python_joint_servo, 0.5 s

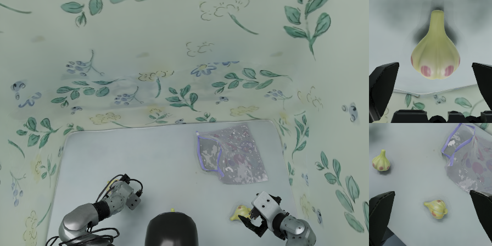R joints 44 -70 -100 -41 76 68 59, 160 -215 263, 53 47 -71, 66 -75 0, 82. L joints -93 75 -109 -19 25 29 -61, 291 250 58, 31 38 -87, -77 64 1, 80. Camera 17 -23 1070, 48 -1 -88, -4 -100 -2
right.servo_j([0.763, -1.220, -1.750, -0.718, 1.322, 1.193, 1.035])
right.gripper.move(0.082)
left.servo_j([-1.616, 1.309, -1.911, -0.329, 0.444, 0.507, -1.070])
left.gripper.move(0.080)

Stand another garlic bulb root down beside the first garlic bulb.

left.servo_j([-1.559, 1.251, -1.916, -0.157, 0.412, 0.435, -0.974])
left.gripper.move(0.073)
